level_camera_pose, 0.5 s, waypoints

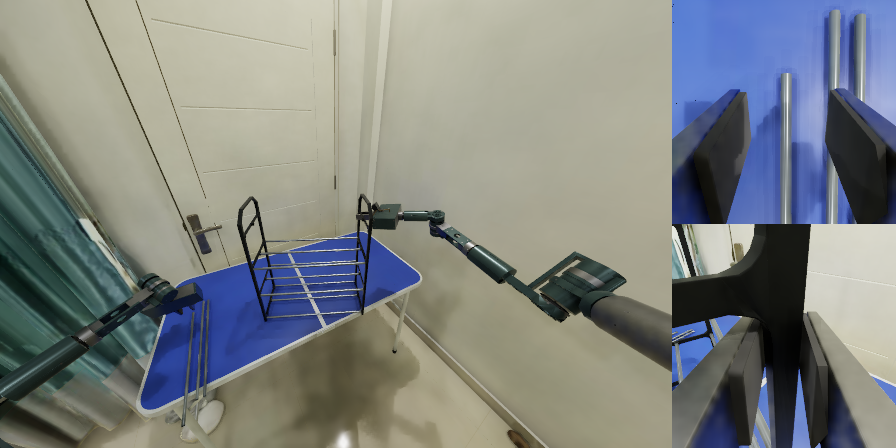R 100 340 706, -89 20 42, 42 0 91, 15. L -602 659 505, -22 90 37, 85 -1 52, 33. Base. Camera 730, 0 47 88, 100 0 0
R525585426411520542542500591015 L349665376478590537585499552033 B500500500

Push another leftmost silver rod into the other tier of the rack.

R525585426411520541542501591010 L348675377479591536586500551031
